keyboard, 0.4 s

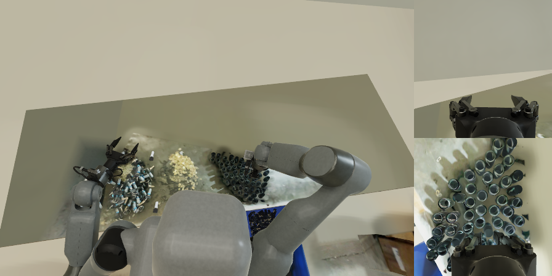R 249 1132 316, 1 100 0, 27 0 96, 29. L -338 952 418, 33 27 91, 94 -2 -34, 89. Camera 1190, 2 91 42, 100 -2 0

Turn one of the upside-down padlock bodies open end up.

R> d1 f8 x1
